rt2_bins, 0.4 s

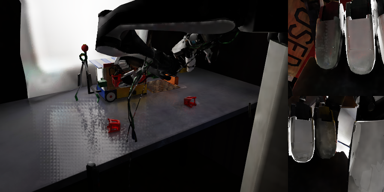R 431 -219 108, 15 10 -98, -98 17 -13, 14, tips 41 90 66, 42 50 71, 27 74 5, 41 73 -7, 56 69 -19. L 484 117 104, 44 9 -90, 90 -9 43, 32, tips 34 -102 74, 36 -44 77, 19 -74 13, 33 -75 -2, 47 -74 -14. Camera -288 583 412, 73 -56 -38, -61 -79 0

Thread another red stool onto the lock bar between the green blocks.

0 128 128 128 128 128 128 255 128 128 128 128 128 128 128 128 128 128 128 128 128 128 128 127 120 128 127 127 129 255 128 128 128 128 128 128 128 128 128 128 128 128 128 128 128
